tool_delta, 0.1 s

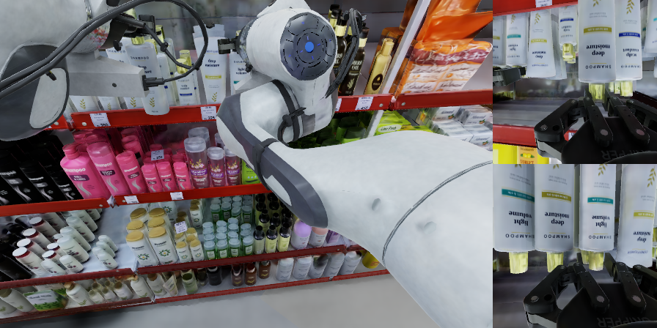R -8 183 618, -22 27 94, -97 1 -23, 40. L -206 131 522, 6 34 94, -100 0 7, 21. Camera 982, 0 67 74, 100 0 0

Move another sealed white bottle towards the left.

R484504495499498500499 L500500500500500500479
